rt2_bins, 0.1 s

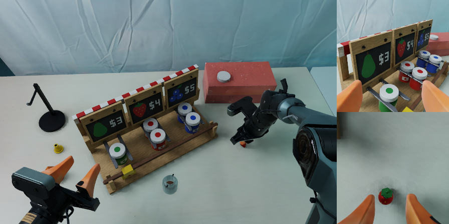R 394 -319 37, 13 5 -99, 47 -88 1, 35. L 233 135 223, 90 -39 -18, -38 -92 10, 64. Camera -13 -46 746, 59 -3 -80, -5 -100 0

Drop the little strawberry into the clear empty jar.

0 128 128 126 128 128 129 163 128 128 128 128 128 128 89
